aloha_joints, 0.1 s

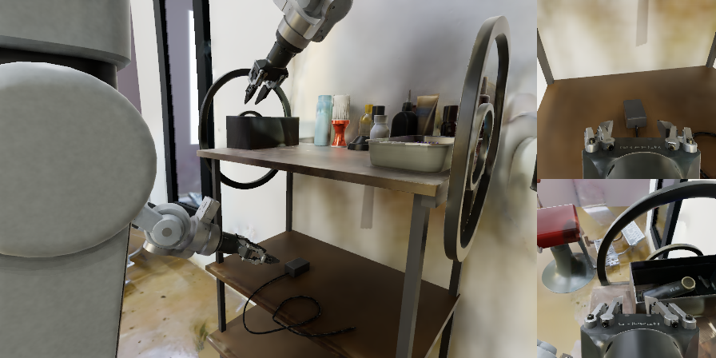R joints -144 -80 87 88 91 -10 -19, 440 223 132, -1 76 -66, 100 1 -1, 32. L joints 82 -77 -8 -68 -14 -11 -10, 439 146 -276, 88 -14 -46, -16 -99 0, 67. Camera -17 -376 83, 64 74 -21, 76 -65 0
[1.425, -1.349, -0.139, -1.185, -0.245, -0.200, -0.180, 0.66, -2.510, -1.390, 1.516, 1.542, 1.582, -0.175, -0.337, 0.32]

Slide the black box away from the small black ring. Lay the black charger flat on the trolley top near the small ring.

[1.390, -1.336, -0.082, -1.148, -0.286, -0.222, -0.217, 0.66, -2.554, -1.394, 1.556, 1.504, 1.531, -0.192, -0.372, 0.32]
